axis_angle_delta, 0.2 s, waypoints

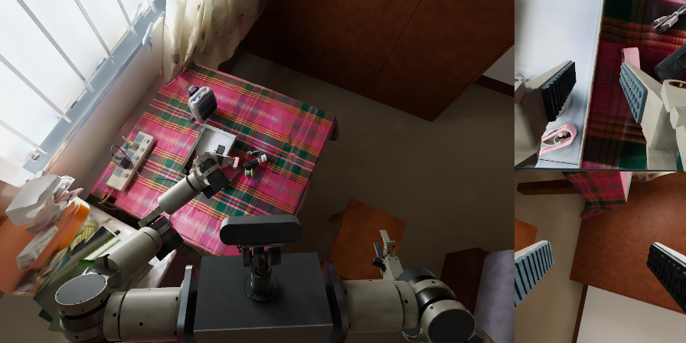R 212 -448 96, 92 0 -39, 39 1 92, 76. L 554 122 65, 40 -13 -91, -31 -95 0, 40. Camera 44 17 1248, 36 -2 -93, -4 -100 1

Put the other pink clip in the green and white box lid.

left position: -1.6 -3.6 0.1; rotation: -0.17 -0.98 0.13 1.2; gripper: 3.9
